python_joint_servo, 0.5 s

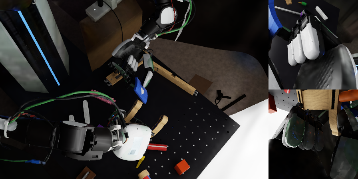R joints -6 -76 85 -154 34 130, 461 -26 144, -48 78 -40, -85 -30 42, 15, tips 39 92 68, 39 52 73, 24 75 5, 40 72 -8, 55 70 -20. L joints 47 -57 66 82 -55 118, 412 82 115, 84 -39 -36, -52 -76 -39, 5, tips 18 -88 78, 18 -55 78, 14 -73 18, 31 -73 7, 48 -74 -3. Camera 647 -201 913, -28 30 -91, 73 68 0
right.servo_j([-0.107, -1.329, 1.489, -2.690, 0.588, 2.265])
right.gripper.move(0.015)
right.move_thumb(0.039, 0.092, 0.068)
right.move_index(0.039, 0.052, 0.073)
right.move_middle(0.024, 0.075, 0.005)
right.move_ring(0.040, 0.072, -0.008)
right.move_little(0.055, 0.070, -0.020)
left.servo_j([0.813, -0.987, 1.151, 1.425, -0.965, 2.051])
left.gripper.move(0.005)
left.move_thumb(0.018, -0.088, 0.078)
left.move_index(0.018, -0.055, 0.078)
left.move_middle(0.014, -0.073, 0.018)
left.move_ring(0.031, -0.073, 0.007)
left.move_little(0.048, -0.074, -0.003)

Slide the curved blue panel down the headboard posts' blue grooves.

right.servo_j([0.018, -1.396, 1.634, -2.779, 0.876, 2.267])
right.gripper.move(0.000)
left.servo_j([0.634, -1.007, 1.194, 1.671, -0.834, 2.089])
left.gripper.move(0.000)
